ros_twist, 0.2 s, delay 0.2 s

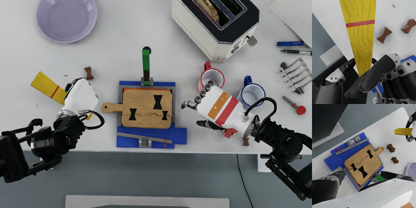R 378 -121 216, -8 66 -75, 51 67 54, 55, tips -52 96 198, -57 168 213, -54 106 159, -75 108 152, -95 111 146. L 410 193 138, -4 21 -98, 82 -55 -15, 27, tips 34 111 188, 39 172 196, 42 129 142, 58 138 132, 77 145 123. Camera 166 -37 1260, 22 1 -97, 3 -100 0

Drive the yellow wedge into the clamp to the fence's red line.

right_twist: {linear: {x: -0.002, y: 0.099, z: 0.065}, angular: {x: -0.16, y: -0.47, z: 0.51}}
right_gripper: {position: 0.061}
right_thumb: {thumb_x: 0.000, thumb_y: 0.000, thumb_z: 0.000}
right_index: {index_x: 0.000, index_y: 0.000, index_z: 0.000}
right_middle: {middle_x: 0.000, middle_y: 0.000, middle_z: 0.000}
right_ring: {ring_x: 0.000, ring_y: 0.000, ring_z: 0.000}
right_little: {little_x: 0.000, little_y: 0.000, little_z: 0.000}
left_twist: {linear: {x: -0.086, y: -0.092, z: 0.067}, angular: {x: 0.22, y: 0.08, z: -0.66}}
left_gripper: {position: 0.000}
left_thumb: {thumb_x: 0.000, thumb_y: 0.000, thumb_z: 0.000}
left_index: {index_x: 0.000, index_y: 0.000, index_z: 0.000}
left_middle: {middle_x: 0.000, middle_y: 0.000, middle_z: 0.000}
left_ring: {ring_x: 0.000, ring_y: 0.000, ring_z: 0.000}
left_little: {little_x: 0.000, little_y: 0.000, little_z: 0.000}
